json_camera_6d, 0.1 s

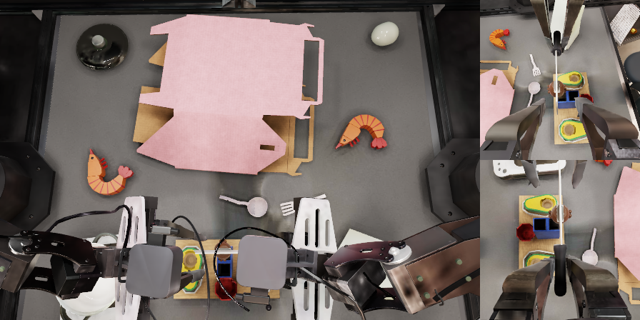R 40 132 492, -48 13 87, 4 -98 17, 11. L -61 132 489, 71 16 69, -4 98 -19, 36. Camera 698, -1 -24 -97
{"right": {"position": [0.040, 0.132, 0.492], "rotation": [-0.875, -0.116, -0.470, 0.037, -0.984, 0.174], "gripper": 0.011}, "left": {"position": [-0.061, 0.132, 0.489], "rotation": [0.707, -0.110, -0.699, -0.039, 0.980, -0.194], "gripper": 0.036}}

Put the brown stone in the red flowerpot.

{"right": {"position": [0.038, 0.132, 0.485], "rotation": [-0.865, -0.124, -0.486, 0.039, -0.982, 0.182], "gripper": 0.000}, "left": {"position": [-0.054, 0.129, 0.486], "rotation": [0.697, -0.108, -0.709, -0.040, 0.981, -0.190], "gripper": 0.036}}
